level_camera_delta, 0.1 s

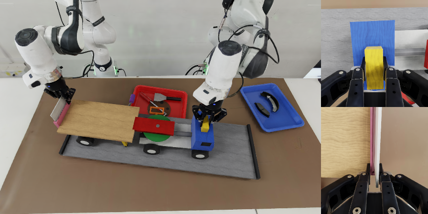R -415 696 525, -1 100 1, -99 -1 10, 16. L 208 664 396, -2 98 -19, -99 1 13, 28. Camera 907, 3 81 58, 100 -3 0

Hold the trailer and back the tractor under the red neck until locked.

R496498499500500500484 L510500499502498500473
